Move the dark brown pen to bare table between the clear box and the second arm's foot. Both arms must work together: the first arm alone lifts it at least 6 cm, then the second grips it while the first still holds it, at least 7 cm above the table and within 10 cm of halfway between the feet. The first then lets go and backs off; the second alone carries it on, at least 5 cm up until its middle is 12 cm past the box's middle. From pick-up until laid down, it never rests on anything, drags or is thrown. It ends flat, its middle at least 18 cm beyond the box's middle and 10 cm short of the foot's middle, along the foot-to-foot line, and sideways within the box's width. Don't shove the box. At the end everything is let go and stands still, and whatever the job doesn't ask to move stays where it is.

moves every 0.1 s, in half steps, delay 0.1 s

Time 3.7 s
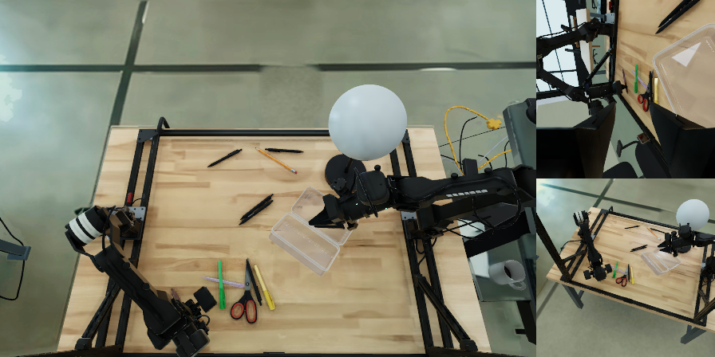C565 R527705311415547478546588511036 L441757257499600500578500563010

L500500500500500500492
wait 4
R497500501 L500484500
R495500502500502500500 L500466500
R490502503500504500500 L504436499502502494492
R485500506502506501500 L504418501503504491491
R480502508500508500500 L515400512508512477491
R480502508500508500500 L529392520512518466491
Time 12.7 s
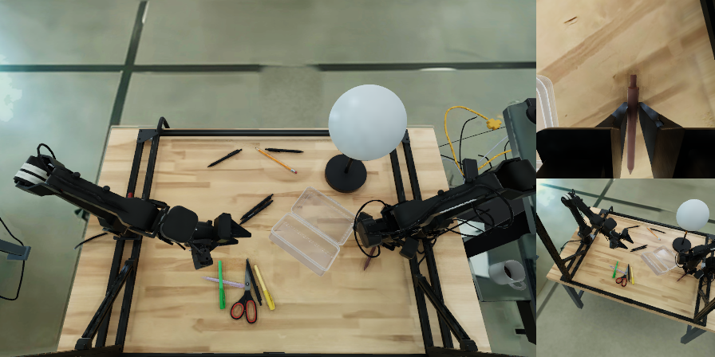C565 R586755312500600499586500450011 L484705302588547500547412500079

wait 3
R500502500
R500506500
R500508500
R498506499
R500506500
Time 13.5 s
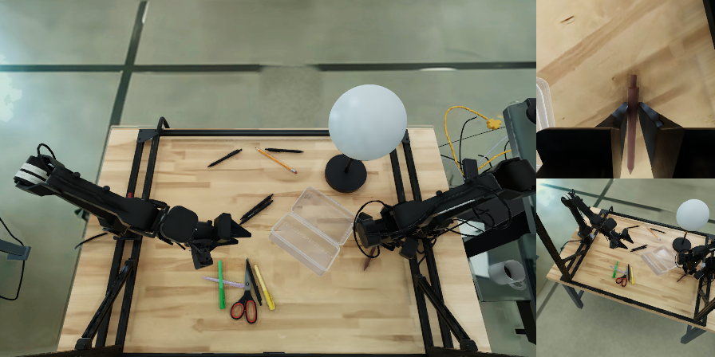C565 R586756312500600499586500450011 L484705302588547500547412500079

R500506500
R498506499
R498506499
R498506499
R500500500
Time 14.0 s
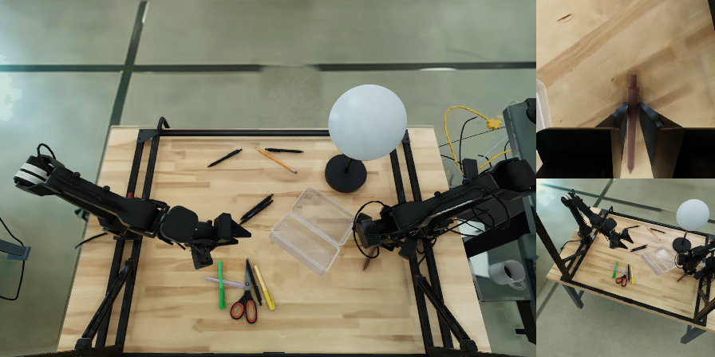C565 R586757312500600499586500450011 L484705302588547500547412500079

R500500500
R498500499
R500498500
R500496500
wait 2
R496498499
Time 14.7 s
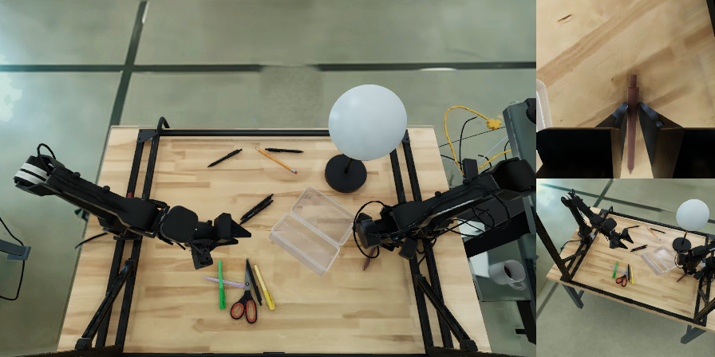C565 R586757312500600500586500450011 L484705302588547500547412500079

R496498499
R498498499499500502515
R499500502500500500515
R500484500500500500513
R500468500
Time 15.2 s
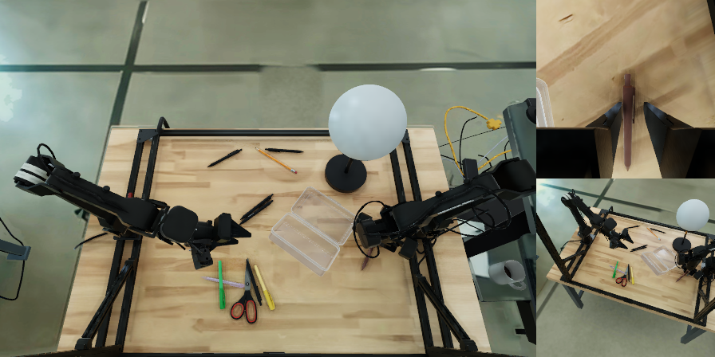C565 R585756312499600499586500449024 L484705302588547500547412500079

R500440500
R500420500
R500426500
R502440501
R500460500500500500524
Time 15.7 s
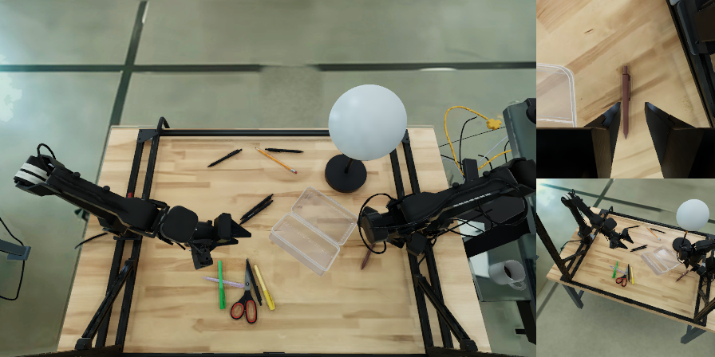C565 R585741312500600499586500450025 L484705302588547500547412500079

R500474500500500500524
R502490501500500500515
hold
hold
hold
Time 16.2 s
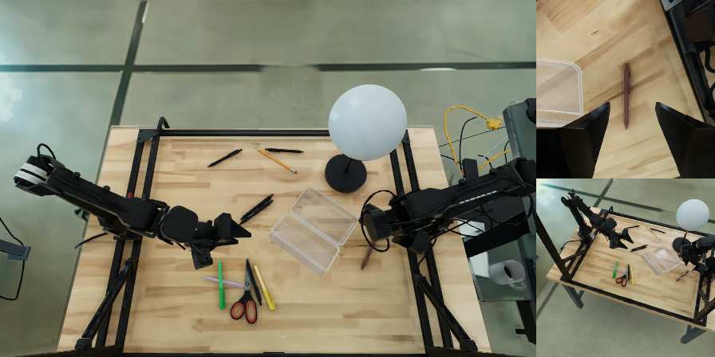C565 R585737312499600499586500450049 L484705302588547500547412500079

hold
hold
hold
hold
hold
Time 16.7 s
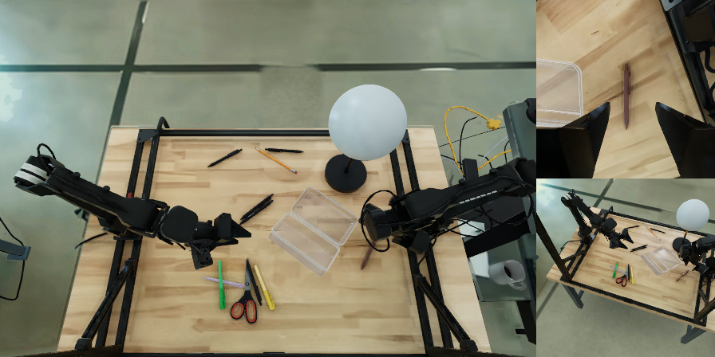C565 R585737312499600499586500450049 L484705302588547500547412500079

hold
hold
hold
hold
hold
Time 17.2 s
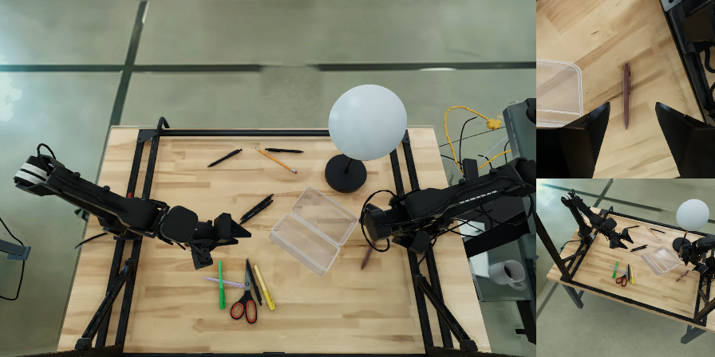C565 R585737312499600499586500450049 L484705302588547500547412500079

done
